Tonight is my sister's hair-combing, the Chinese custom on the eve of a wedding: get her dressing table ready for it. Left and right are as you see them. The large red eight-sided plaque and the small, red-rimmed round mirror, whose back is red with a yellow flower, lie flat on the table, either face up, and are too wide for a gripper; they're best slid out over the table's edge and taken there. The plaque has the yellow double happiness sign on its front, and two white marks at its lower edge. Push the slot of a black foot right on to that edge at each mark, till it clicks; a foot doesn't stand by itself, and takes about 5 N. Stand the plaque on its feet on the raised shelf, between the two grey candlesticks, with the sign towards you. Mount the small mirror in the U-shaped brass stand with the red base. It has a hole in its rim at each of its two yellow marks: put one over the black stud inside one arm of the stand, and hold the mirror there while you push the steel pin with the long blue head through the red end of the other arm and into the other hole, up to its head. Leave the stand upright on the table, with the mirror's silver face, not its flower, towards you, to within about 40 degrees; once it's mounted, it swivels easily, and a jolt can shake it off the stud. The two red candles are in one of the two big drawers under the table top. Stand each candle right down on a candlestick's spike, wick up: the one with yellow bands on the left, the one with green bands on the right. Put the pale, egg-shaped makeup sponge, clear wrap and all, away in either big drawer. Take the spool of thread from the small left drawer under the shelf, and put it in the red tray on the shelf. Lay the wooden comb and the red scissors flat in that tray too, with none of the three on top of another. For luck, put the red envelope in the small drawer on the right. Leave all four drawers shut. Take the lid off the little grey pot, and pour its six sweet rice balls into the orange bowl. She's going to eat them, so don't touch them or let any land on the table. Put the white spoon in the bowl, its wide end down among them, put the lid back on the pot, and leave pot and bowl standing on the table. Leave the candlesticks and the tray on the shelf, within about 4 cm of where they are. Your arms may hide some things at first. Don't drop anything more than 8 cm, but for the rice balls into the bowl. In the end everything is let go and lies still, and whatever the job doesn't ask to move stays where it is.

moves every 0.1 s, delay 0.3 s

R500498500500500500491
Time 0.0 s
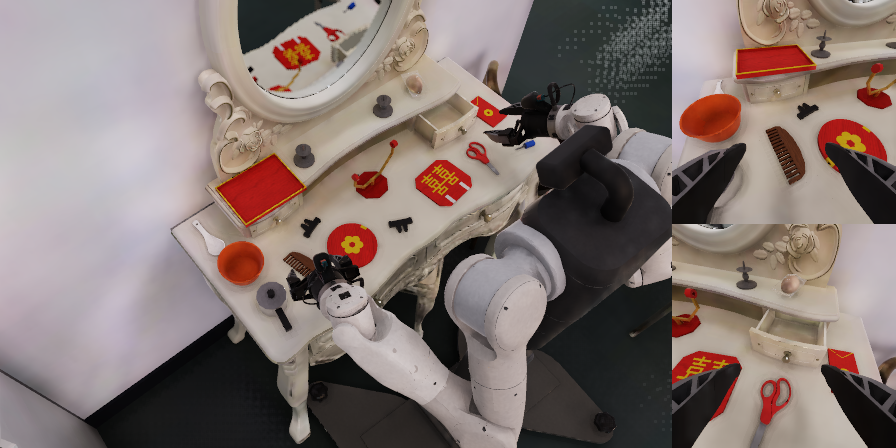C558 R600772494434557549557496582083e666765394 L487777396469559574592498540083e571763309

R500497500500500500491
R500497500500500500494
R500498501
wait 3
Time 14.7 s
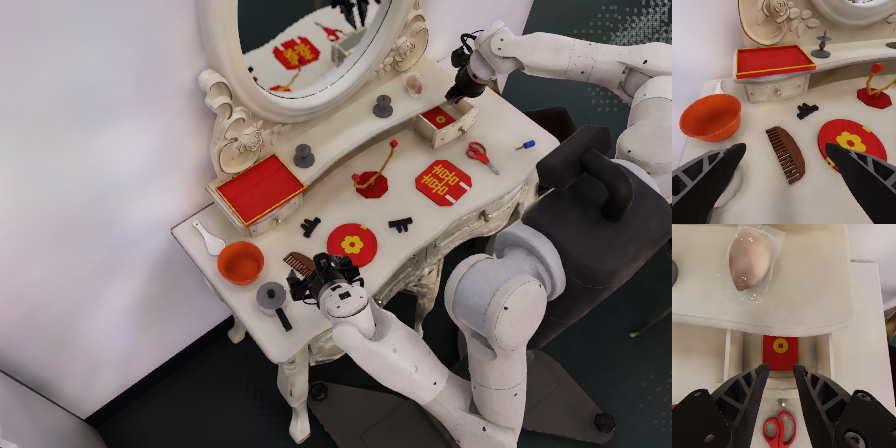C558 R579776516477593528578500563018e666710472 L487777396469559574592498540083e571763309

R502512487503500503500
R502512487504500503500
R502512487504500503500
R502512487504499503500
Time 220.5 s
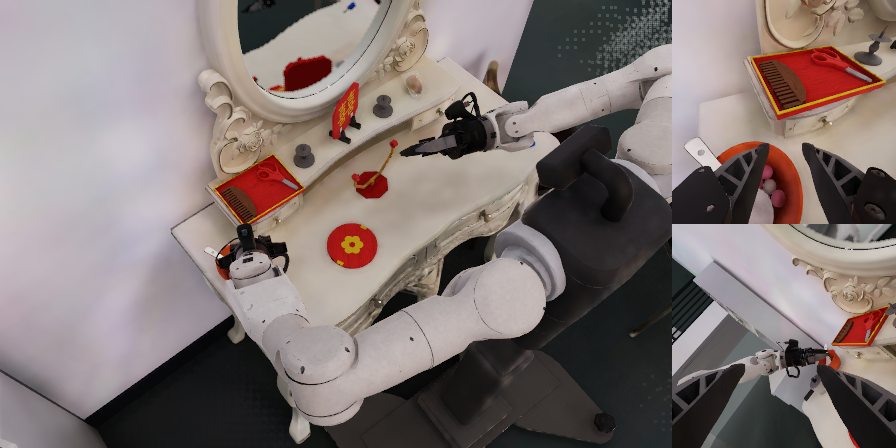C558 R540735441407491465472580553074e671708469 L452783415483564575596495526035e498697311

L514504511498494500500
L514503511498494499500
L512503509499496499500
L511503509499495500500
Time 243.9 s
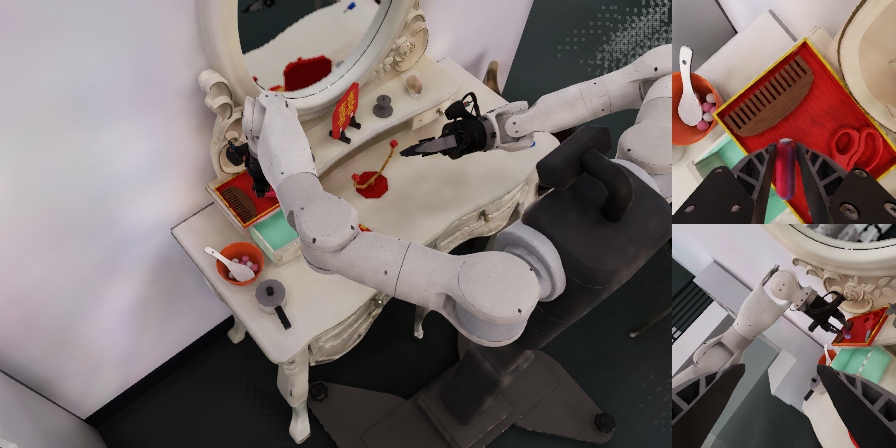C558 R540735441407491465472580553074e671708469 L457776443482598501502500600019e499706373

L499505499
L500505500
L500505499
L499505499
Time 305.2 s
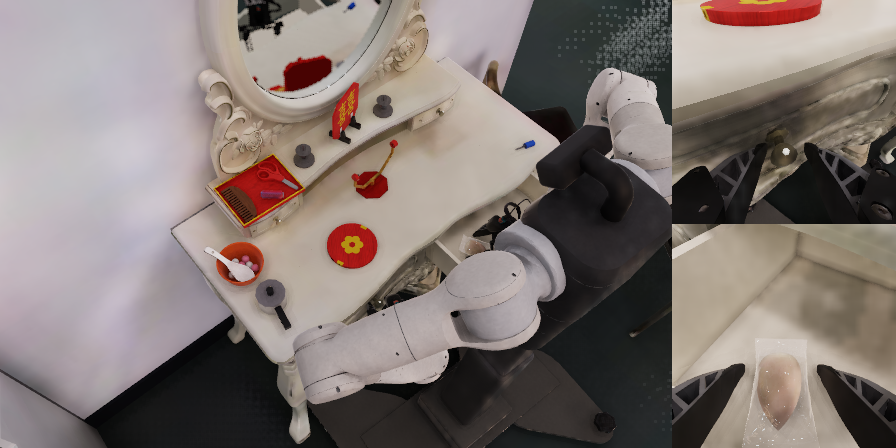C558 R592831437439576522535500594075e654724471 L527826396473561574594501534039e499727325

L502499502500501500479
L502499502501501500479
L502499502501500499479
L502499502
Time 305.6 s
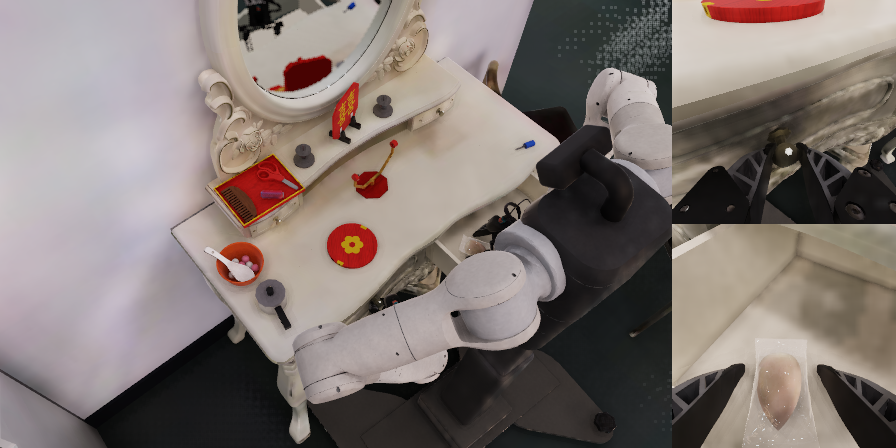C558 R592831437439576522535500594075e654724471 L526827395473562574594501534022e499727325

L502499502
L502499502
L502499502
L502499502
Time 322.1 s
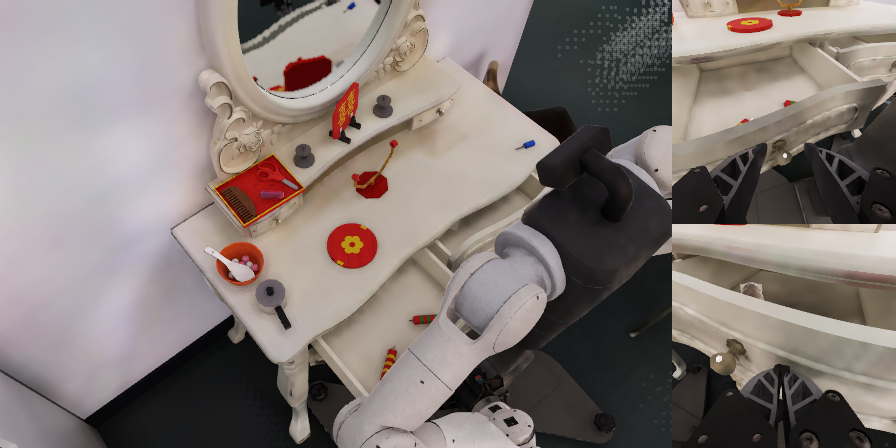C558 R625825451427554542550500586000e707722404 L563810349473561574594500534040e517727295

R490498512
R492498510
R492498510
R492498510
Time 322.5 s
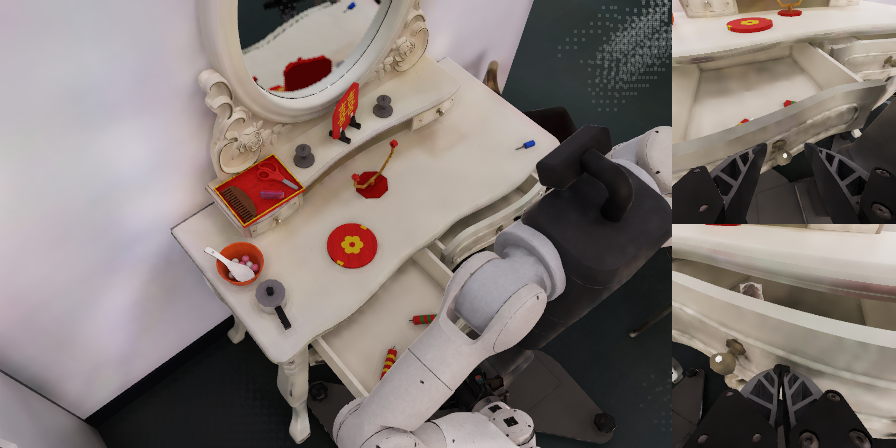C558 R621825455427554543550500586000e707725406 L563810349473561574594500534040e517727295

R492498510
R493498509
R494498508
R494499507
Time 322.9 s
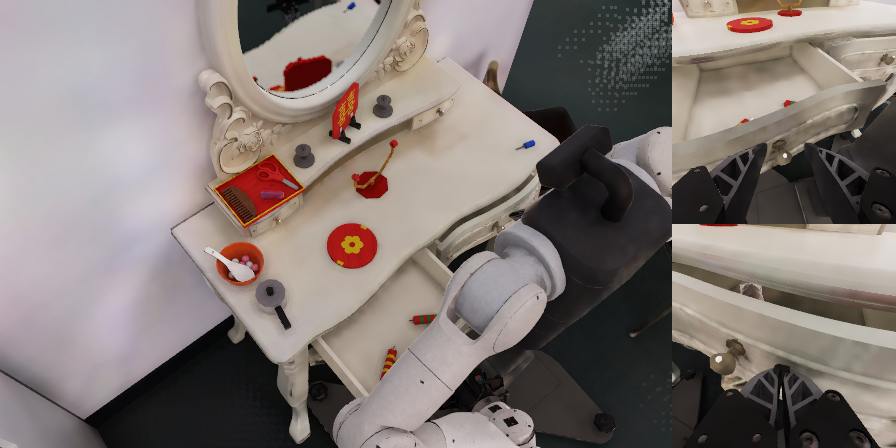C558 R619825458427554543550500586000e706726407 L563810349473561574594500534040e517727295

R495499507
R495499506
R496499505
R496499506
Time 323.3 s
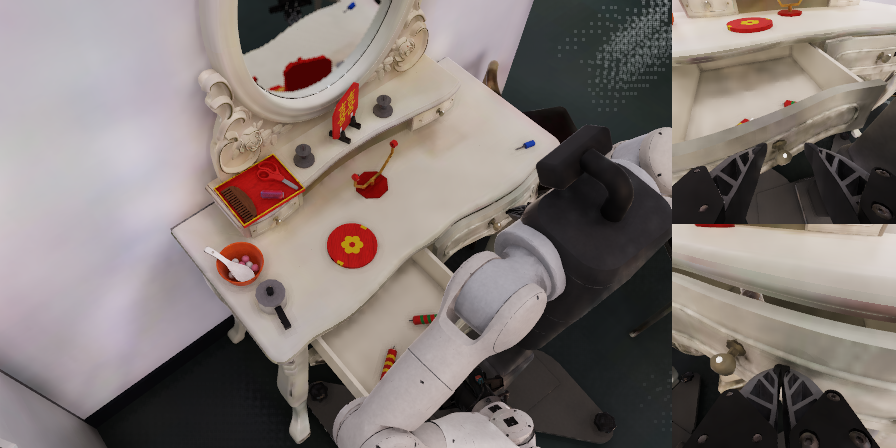C558 R617825460427553543550500586000e705728408 L563810349473561574594500534040e517727295

R496499506
R496499506
R496499506
R496499506
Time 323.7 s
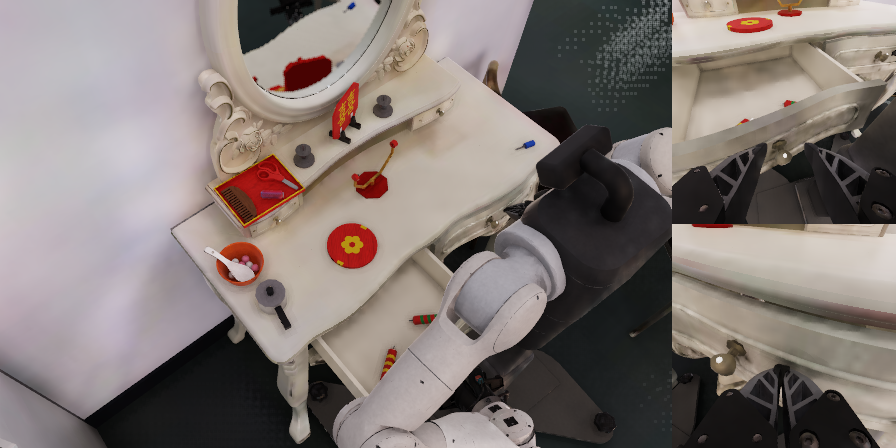C558 R616825462427553543550500586000e705729409 L563810349473561574594500534040e517727295

R496499506
R496499506
R496499506
R497499504
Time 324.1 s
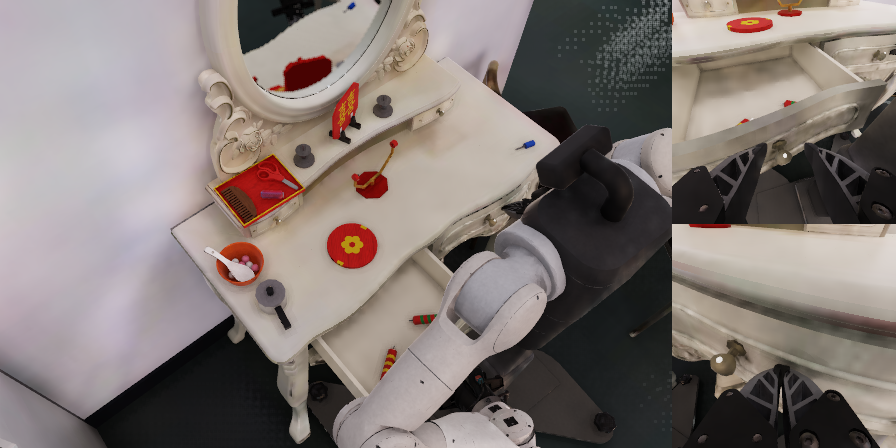C558 R614825463427553543550500586000e704729409 L563810349473561574594500534040e517727295

R498499502
R499499502
R499499502
R499499502
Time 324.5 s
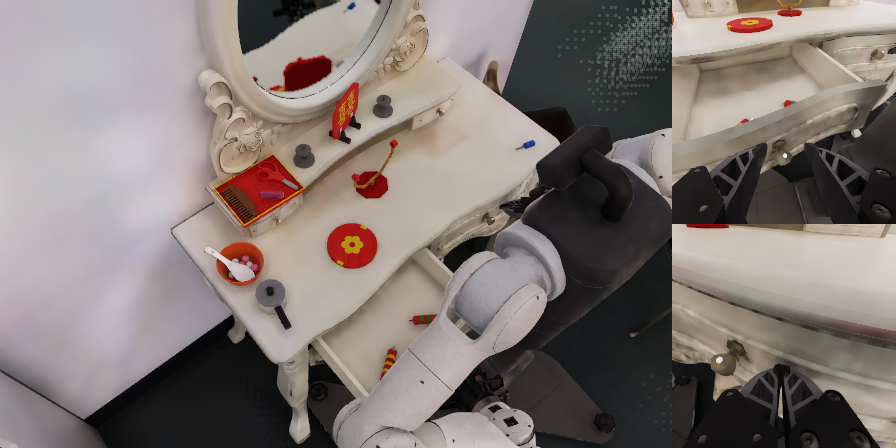C558 R613825465427553543550500586000e704730410 L563810349473561574594500534040e517727295

R499499502
R499499502
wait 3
R499499501
R499499502
R498499503
R498500503
R497500503
R497500503
R498500502
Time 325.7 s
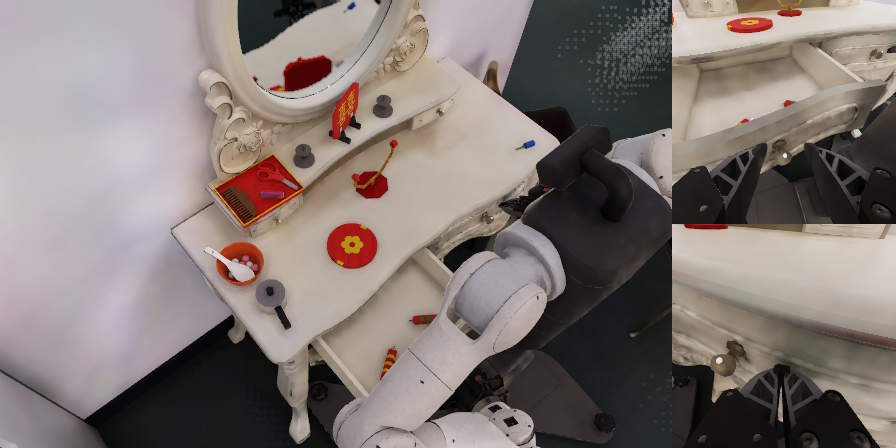C558 R613824466427553543550500586000e704731410 L563810349473561574594500534040e517727295

R498500502
R498501502
R497500503
R497499504
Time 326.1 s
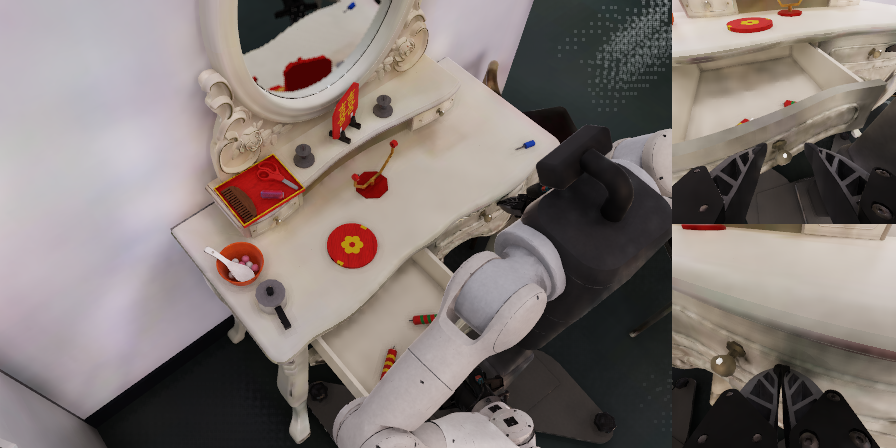C558 R612824467427553543551500586000e703731411 L563810349473561574594500534040e517727295

R497498506
R500500500500500500500
R500500500
hold
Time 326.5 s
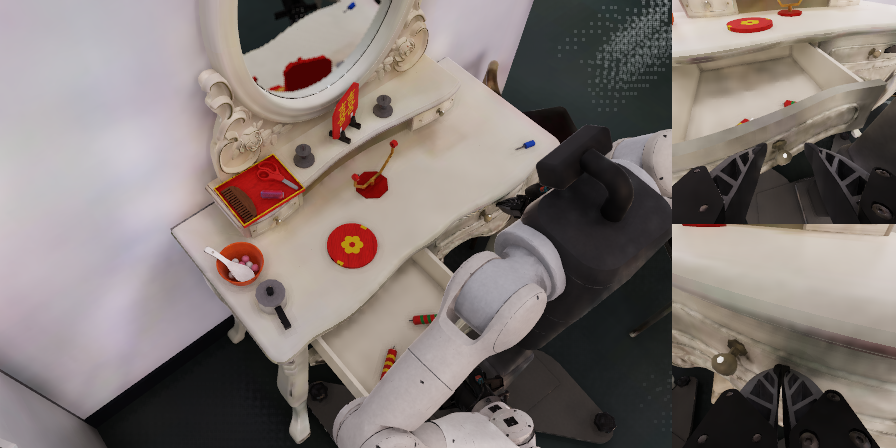C558 R611825466427554542550500587000e703732411 L563810349473561574594500534040e517727295

hold
R511492494
R522484488
R518491487
R507499493
R501500498
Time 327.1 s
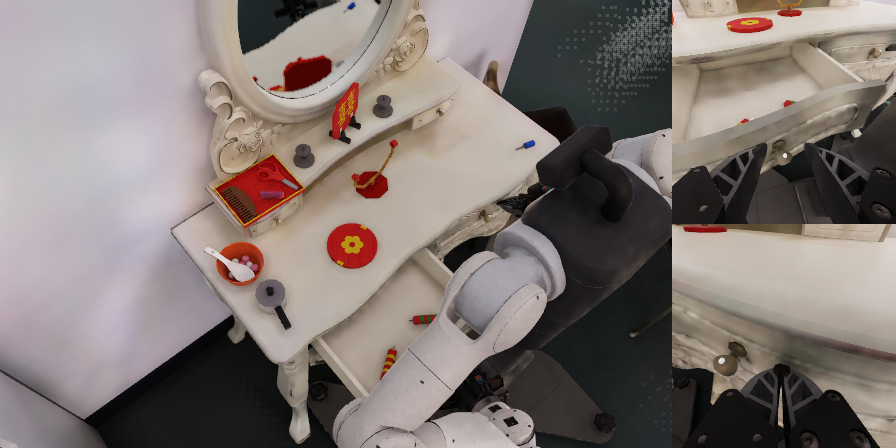C558 R613823466427553543550500586000e704730411 L563810349473561574594500534040e517727295

hold
R501501498
R501501497
R501501497
R501501497
R501501498
R500501498
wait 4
L499497505499502500500
L497494510499503500500
L496492513499503500500
L496493514499504501500
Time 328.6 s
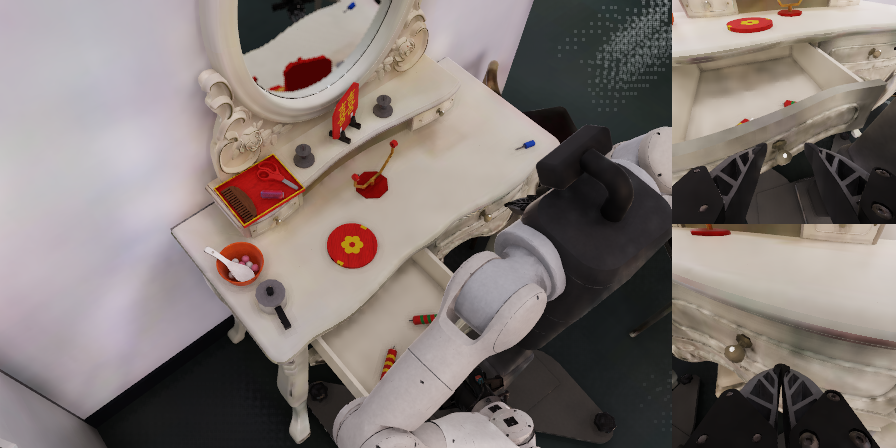C558 R617821464427554543550500586000e706725410 L563810350473562574594500533040e516727295

L496493514500504501500
L496492514500503500500
L496492514499503500500
L496493513499503501500
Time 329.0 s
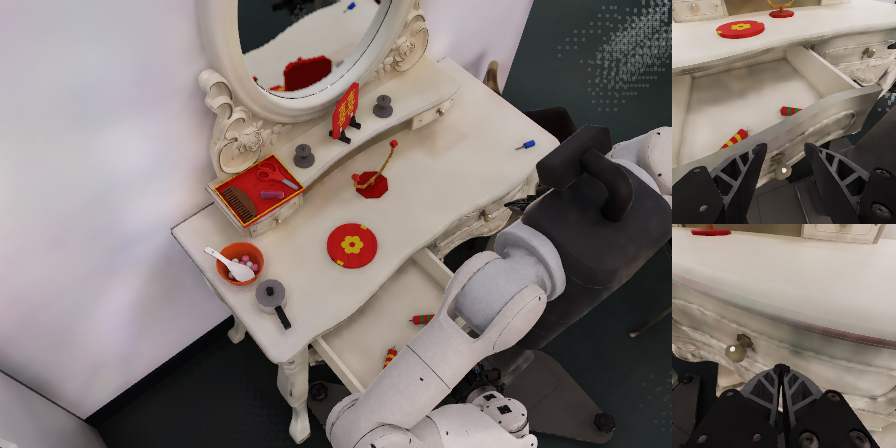C558 R616821464427554542550500586000e706725410 L562807354477563574596501528040e514723295

L496496513499504501500
L496498514499505501500
L495498516500505501500
L495499516500504501500
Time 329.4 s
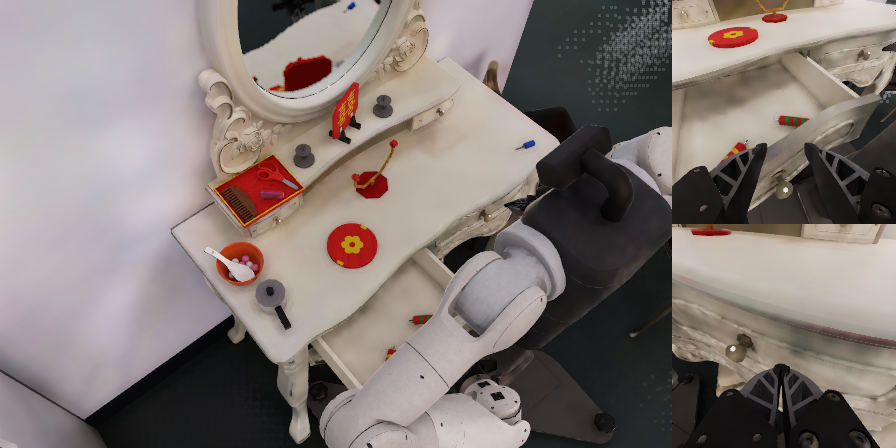C558 R616821463427554542550500586000e706725410 L561805359481564574597503523040e512719295

L495499515499504501500
L495498515499505501500
L495498516499505501500
L496499513500503500500
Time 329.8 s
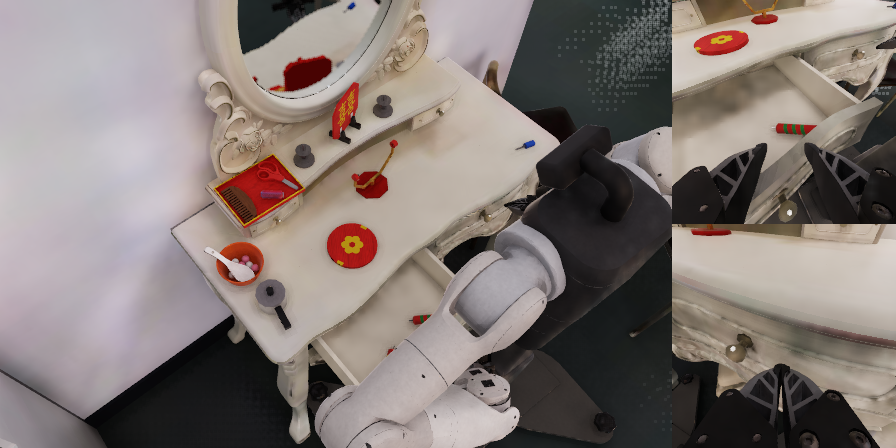C558 R616821463427554542550500586000e706725410 L559805365485565575599504516040e510716296

L496500513500504500500
L496502513499505501500
L495501515499505502500
L496502515499506501500
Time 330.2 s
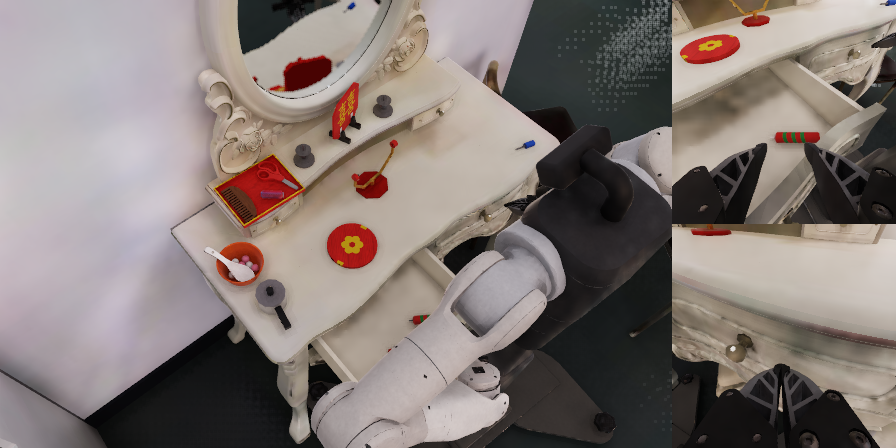C558 R616821463427554542550500586000e706725410 L558805370490566575599504510040e509714296

L495502515499506501500
L494502515500505502500
L496501513500504501500
L497502513499505501500
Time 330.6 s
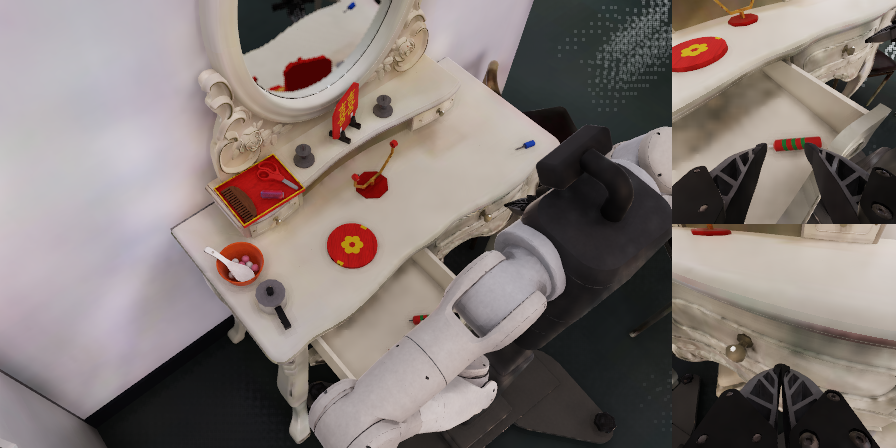C558 R616821463427554542550500586000e706725410 L557806375495567574600506501040e509713297

L497503514499506501500
L496503515499507501500
L496503512499506501500
L496503512499506502500
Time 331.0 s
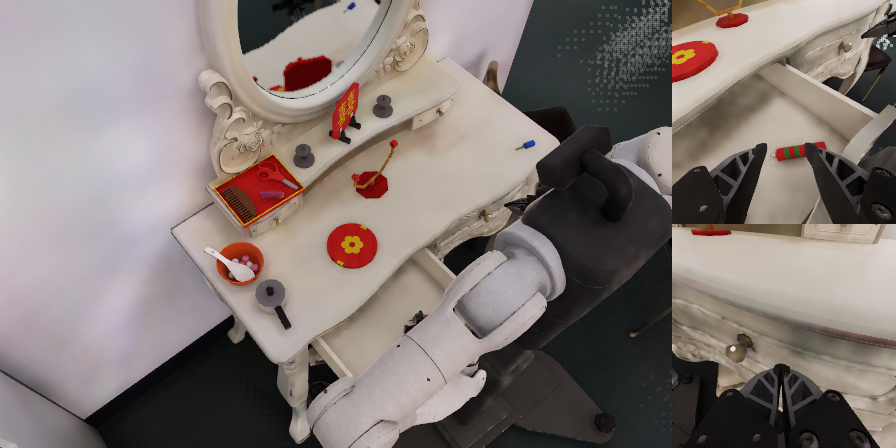C558 R616821463427554542550500586000e706725410 L555807380500569573600507494040e508712298

L497505512499508502500
L498504514499508502500
L497506513499509502500
L499506513499511502500
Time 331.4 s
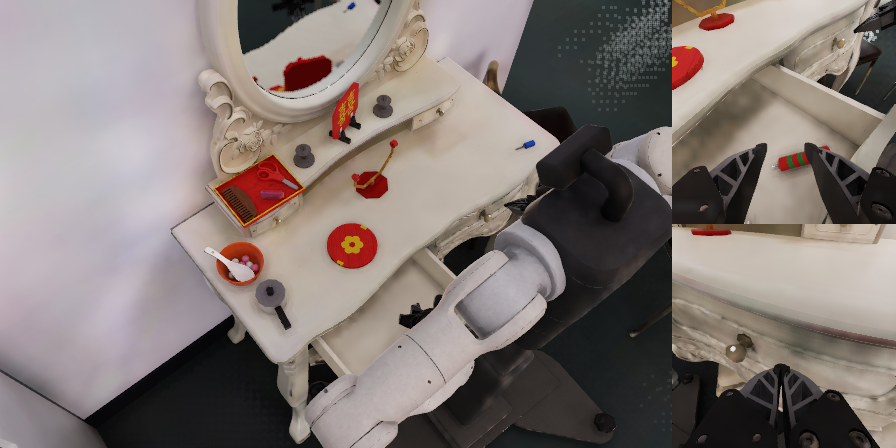C558 R616821463427554542550500586000e706725410 L554808385506570571598509484040e507713299

L497505509499507502500
L499505508498508502500
L501508507497512502500
L498505507499508502500
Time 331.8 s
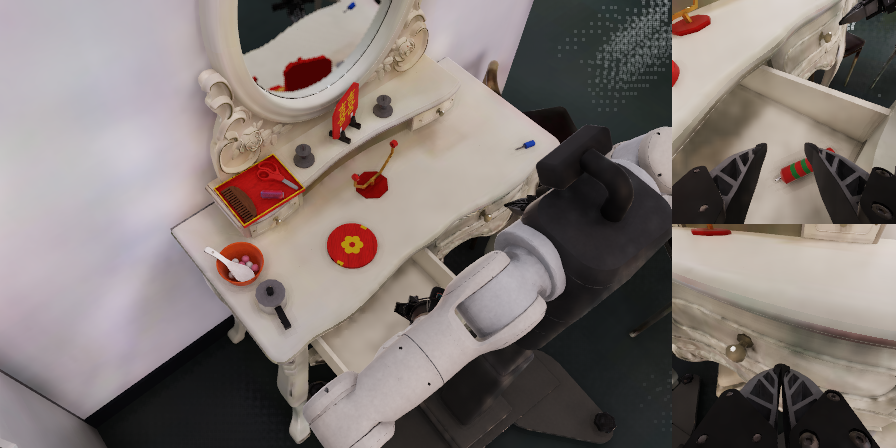C558 R616821463427554542550500586000e706725410 L554811390513572568595510470040e507714300

L499506504499508502500
L502508502498512502500
L499506503498509502500
L498506501498509502500
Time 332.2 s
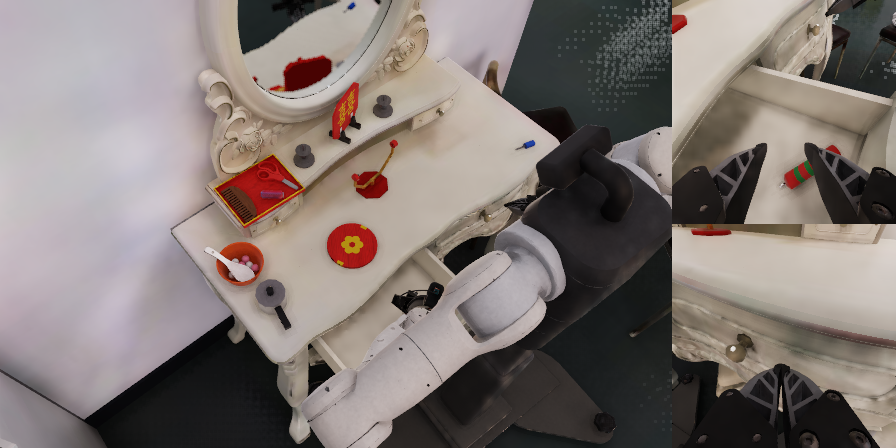C558 R616821463427554542550500586000e706725410 L554813392521574564590511458040e506715301

L501507500498512502500
L499506501498509502500
L499504501498510502500
L499505499497513502500
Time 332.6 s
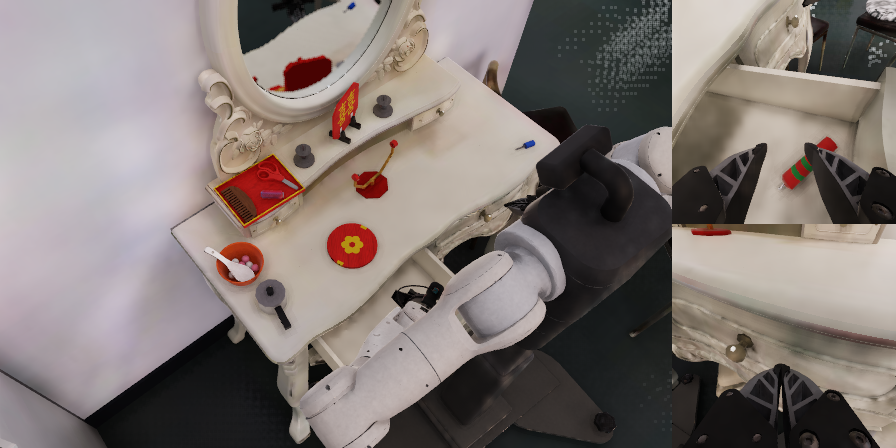C558 R616821463427554542550500586000e706725410 L555816392529577557582511444040e505716303

L498504500498509502500
L498503500498509502500
L499504498497513501500
L497503500498511502500
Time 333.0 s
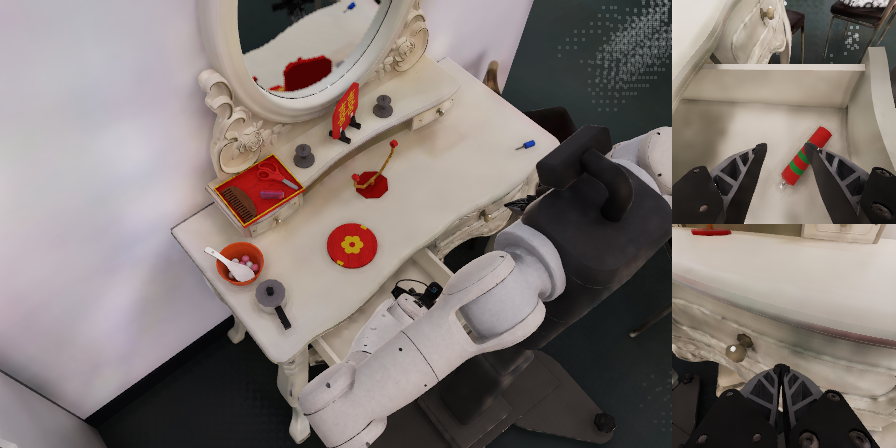C558 R616821463427554542550500586000e706725410 L555818391535580549572511431040e504717304

L497503500498512502500
L498503498497515502500
L496502500498511502500
L497501499498512502500
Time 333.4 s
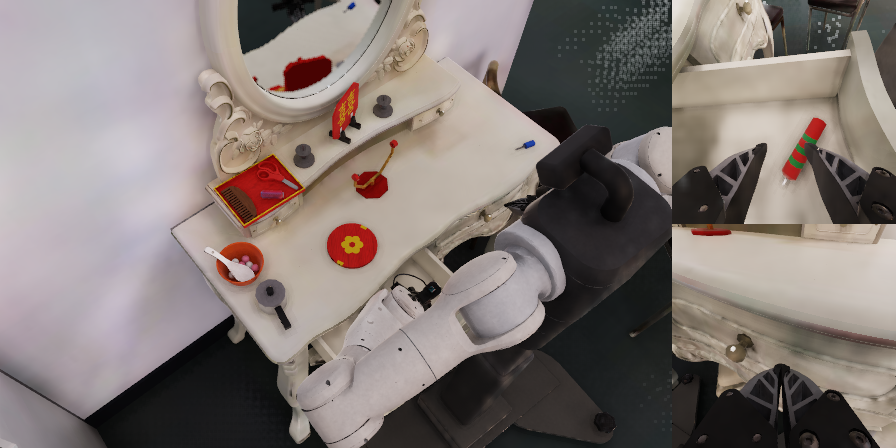C558 R616821463427554542550500586000e706725410 L555819390540582541562509422040e504718306

L498501497497517501500
L496501498496518502500
L495501499496518502500
L497499499497518501500
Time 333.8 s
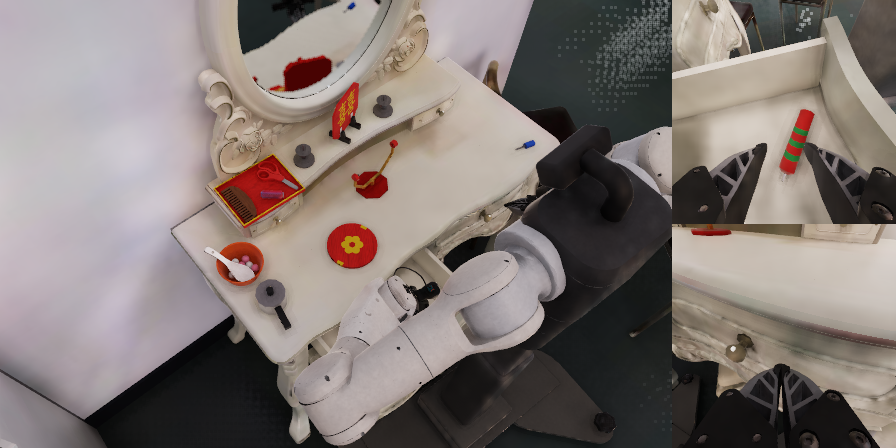C558 R616821463427554542550500586000e706725410 L555820388546584527542506409040e502720310

L495500499497518501500
L497500499498511501500
L498500501
hold
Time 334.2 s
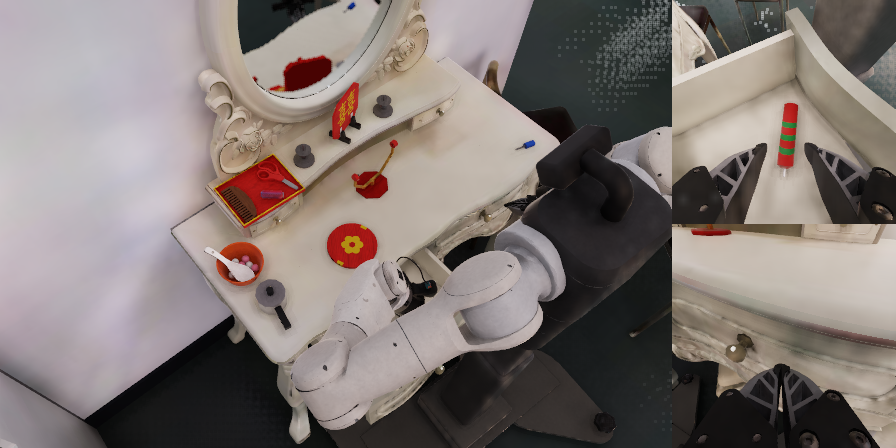C558 R616821463427554542550500586000e706725410 L554820386550586509516501401040e500723316

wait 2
L503505501
L507510501
L508513500
L507512499
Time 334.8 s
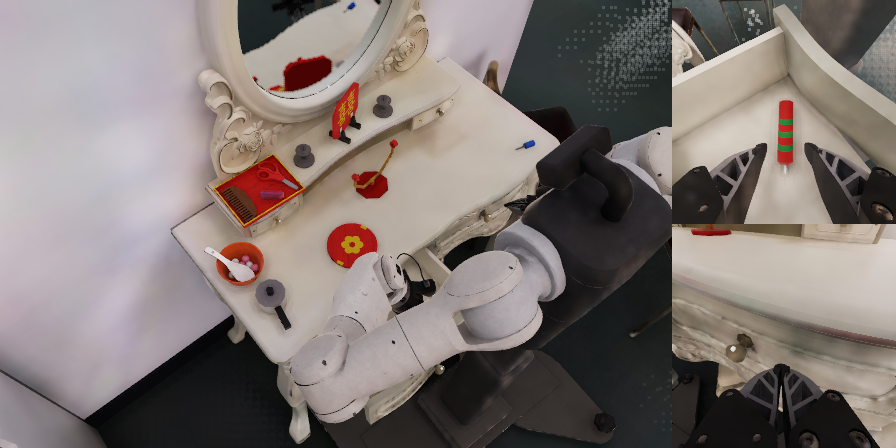C558 R616821463427554542550500586000e706725410 L553820386550587505510500401040e500724318

L506511499500501500500
L506510499
L504507500
L504507500
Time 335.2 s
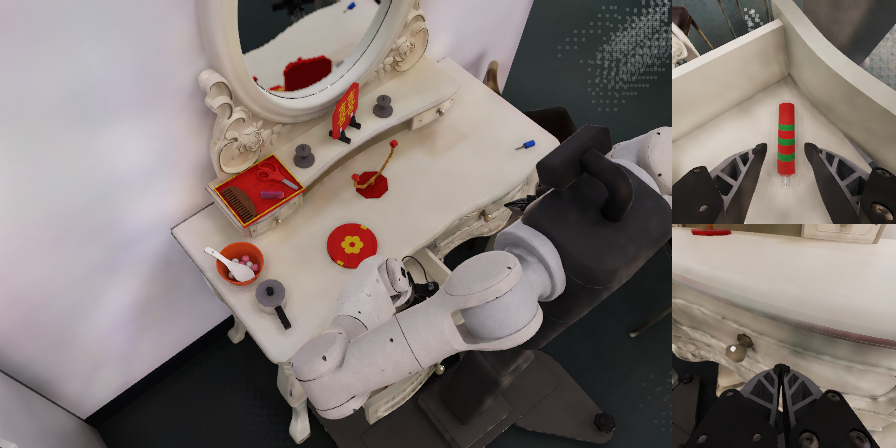C558 R616821463427554542550500586000e706725410 L557825387549587505509500400040e500727320

L504507500
L504507499
L503507500
L503507500
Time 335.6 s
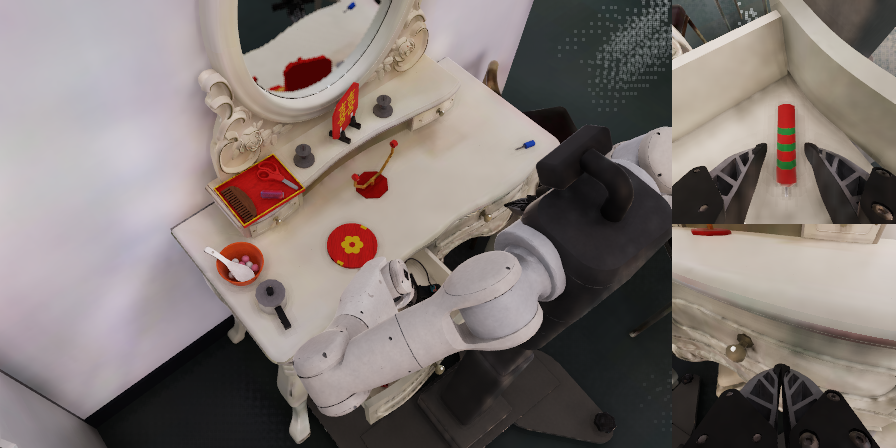C558 R616821463427554542550500586000e706725410 L558827387550587505509501400040e501729322

L503506500
L503505499
L502503499
L502503500
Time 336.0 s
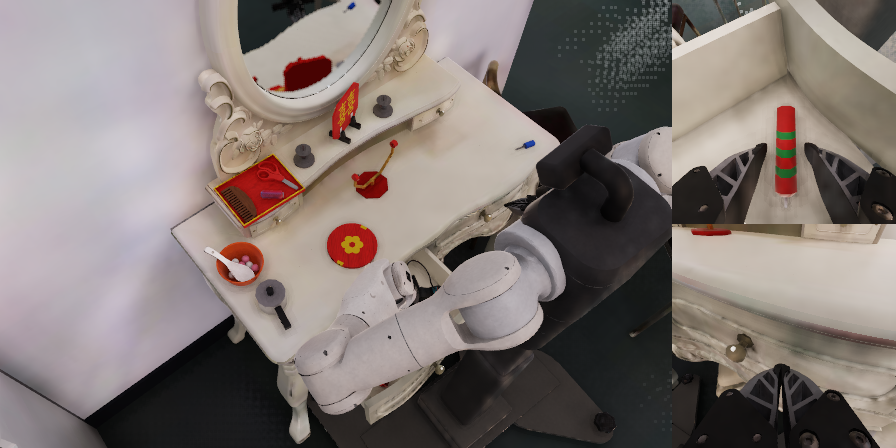C558 R616821463427554542550500586000e706725410 L560830387550587505509500400040e501730323

L502505500
L502505500
L502505499
L503505500
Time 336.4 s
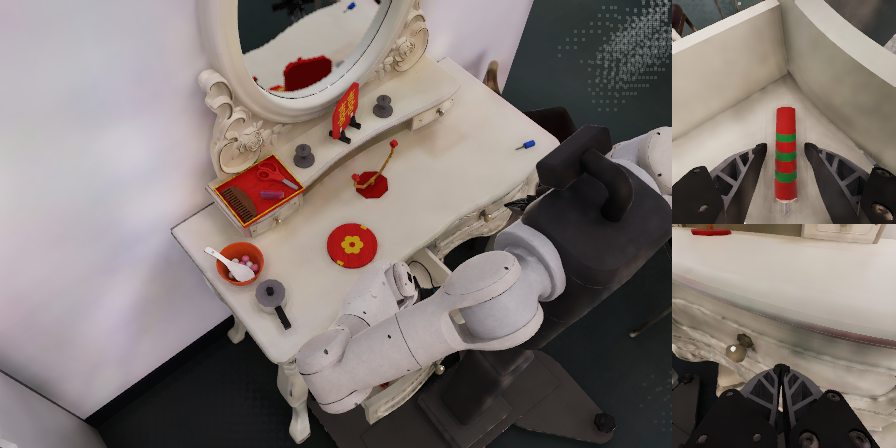C558 R616821463427554542550500586000e706725410 L560831387550587505509500400040e501731323

L503506499
L503505500
L503505500
L502504500
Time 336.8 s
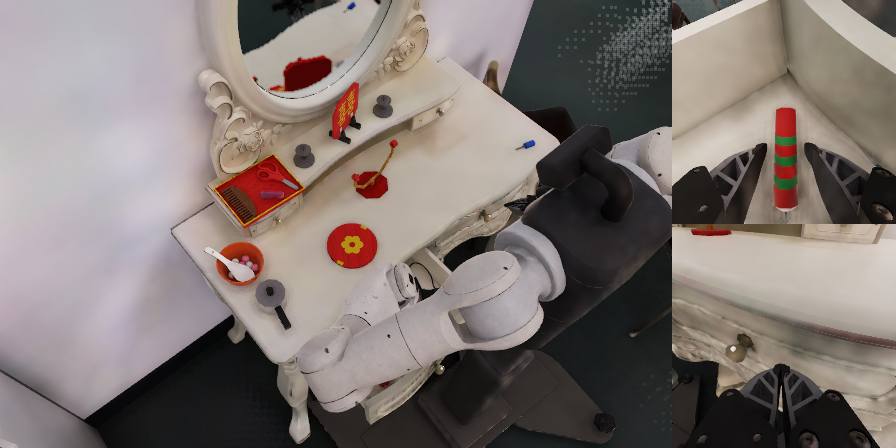C558 R616821463427554542550500586000e706725410 L561833387550587505509500400040e502732324

L500502499500500500460
L500501499500500500460
L500501499500500500474
L500501499500500500479
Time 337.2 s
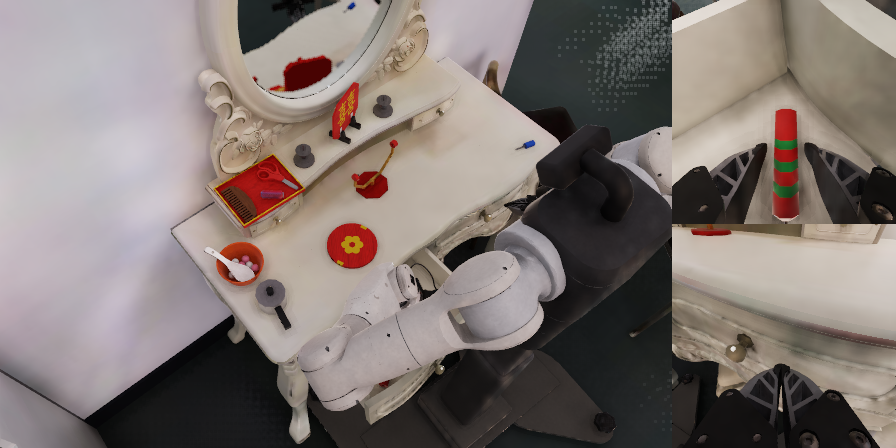C558 R616821463427554542550500586000e706725410 L562834387550587505509500400033e502733325

L500501499500500500479
L500501499500500500479
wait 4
L489481498
L478462497
L483470503
L497489504
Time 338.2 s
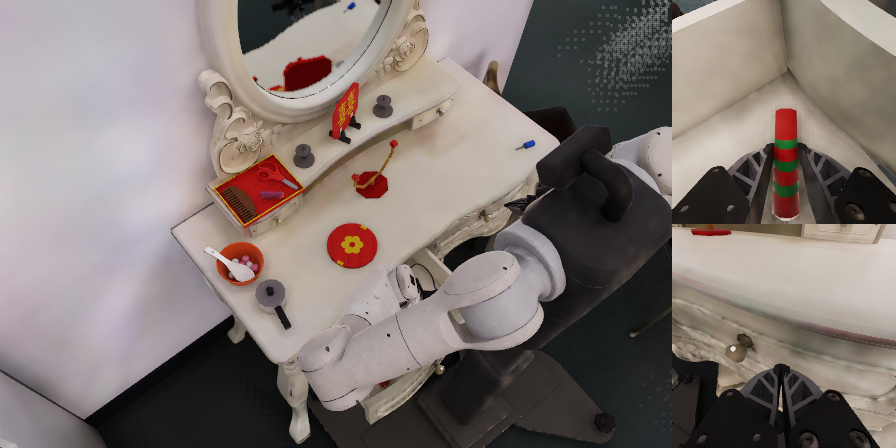C558 R616821463427554542550500586000e706725410 L562834387550587505508501400022e502733325

L502498501
hold
hold
hold
